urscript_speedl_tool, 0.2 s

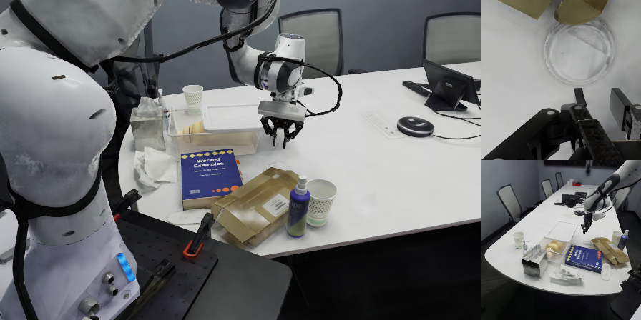R 128 574 928, -2 100 1, -95 -3 30, 29. Camera 674, 0 57 82, 100 0 0

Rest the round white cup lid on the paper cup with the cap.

speedl(in_tool([0.000, 0.000, 0.028, 0.00, 0.01, -0.01]), a=5)
rq_move(170)
